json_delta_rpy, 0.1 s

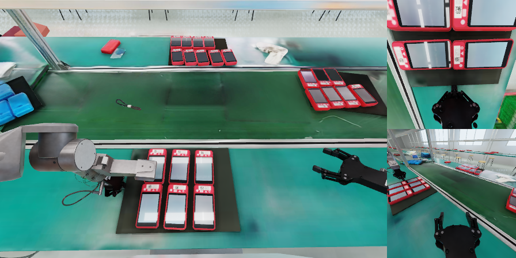R 298 -361 104, 64 66 -39, 71 -70 0, 70. L 253 244 10, 1 -6 -100, -100 0 -1, 0. Camera 103 21 560, 56 -1 -83, -1 -100 1

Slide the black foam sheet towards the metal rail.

{"left": {"position": {"x": 0.5, "y": 1.2, "z": 0.3}}}
